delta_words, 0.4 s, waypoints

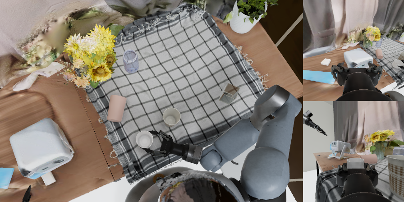R -34 1133 190, -96 1 28, 28 1 96, 67. L -447 923 2, -1 58 81, 100 -3 4, 103. Camera 1184, 0 95 30, 100 0 0

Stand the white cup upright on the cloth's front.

R down 1 away 1 tipaway 0 close 35 L right 0 tipaway 0 close 1
